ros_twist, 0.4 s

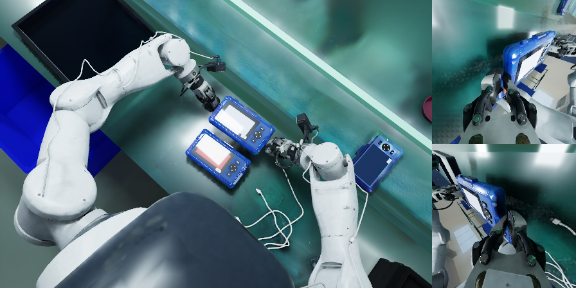R 476 35 84, -4 68 -73, 3 -73 -68, 0. L 456 262 87, 5 -69 -73, 7 -72 69, 0. Camera 182 16 1020, 18 16 -97, 67 -75 0

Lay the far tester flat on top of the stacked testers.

right_twist: {linear: {x: -0.026, y: -0.003, z: 0.000}, angular: {x: 0.01, y: 0.00, z: -0.01}}
right_gripper: {position: 0.000}
left_twist: {linear: {x: -0.024, y: -0.002, z: 0.001}, angular: {x: 0.00, y: -0.01, z: -0.01}}
left_gripper: {position: 0.000}
